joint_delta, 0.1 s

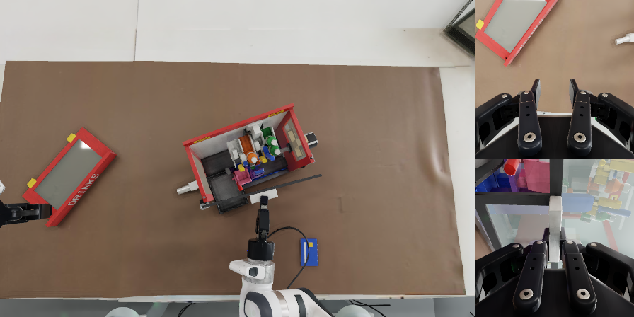R joints 32 13 30 -146 -113 92 66, 440 -73 119, 100 -9 -1, 1 2 100, 13. L joints -13 -26 8 -117 4 93 -6, 421 419 341, 0 0 -100, 6 -100 0, 41. Camera 451 20 890, 14 -2 -99, 0 -100 2

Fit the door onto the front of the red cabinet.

R501509499500494494510487 L500500500500500500500501
